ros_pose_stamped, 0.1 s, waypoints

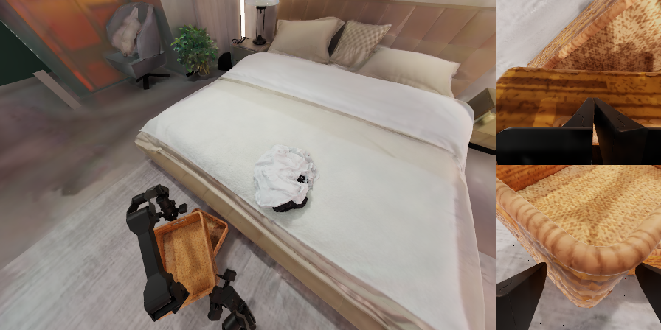R 62 186 226, -15 81 -57, 97 22 6, 73. L 143 587 240, -26 -38 -88, 84 -54 -2, 0. Camera 238 92 1154, 45 34 -82, 59 -81 -1
right_pose: {position: {x: 0.0624, y: 0.1860, z: 0.2255}, orientation: {x: -0.541, y: -0.702, z: -0.309, w: 0.345}}
right_gripper: {position: 0.0730}
left_pose: {position: {x: 0.1434, y: 0.5865, z: 0.2404}, orientation: {x: 0.850, y: 0.470, z: -0.215, w: 0.107}}
left_gripper: {position: 0.0000}

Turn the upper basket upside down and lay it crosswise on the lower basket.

right_pose: {position: {x: 0.0669, y: 0.1967, z: 0.2335}, orientation: {x: -0.526, y: -0.702, z: -0.330, w: 0.348}}
right_gripper: {position: 0.0678}
left_pose: {position: {x: 0.1402, y: 0.5842, z: 0.2464}, orientation: {x: 0.848, y: 0.468, z: -0.222, w: 0.115}}
